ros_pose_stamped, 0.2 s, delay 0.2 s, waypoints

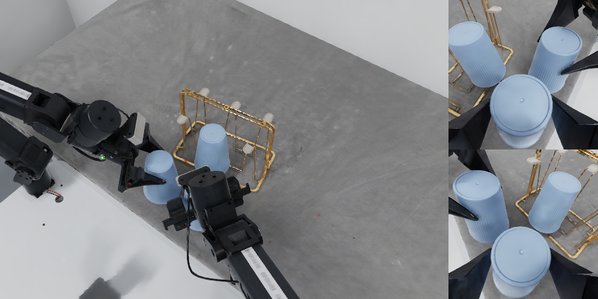R 154 -62 127, 43 64 -64, 86 -51 8, 65. L 152 37 133, 45 -63 -63, -81 -58 0, 64. Camera -170 -358 896, 47 34 -82, 60 -80 1
right_pose: {position: {x: 0.1542, y: -0.0622, z: 0.1269}, orientation: {x: -0.778, y: -0.463, z: -0.385, w: 0.180}}
right_gripper: {position: 0.0647}
left_pose: {position: {x: 0.1519, y: 0.0369, z: 0.1331}, orientation: {x: 0.803, y: -0.412, z: 0.383, w: 0.198}}
left_gripper: {position: 0.0639}

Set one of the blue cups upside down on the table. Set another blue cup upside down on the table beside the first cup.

right_pose: {position: {x: 0.1520, y: -0.0582, z: 0.1011}, orientation: {x: -0.776, y: -0.457, z: -0.394, w: 0.185}}
right_gripper: {position: 0.0233}
left_pose: {position: {x: 0.1487, y: 0.0326, z: 0.1034}, orientation: {x: 0.801, y: -0.404, z: 0.392, w: 0.204}}
left_gripper: {position: 0.0235}
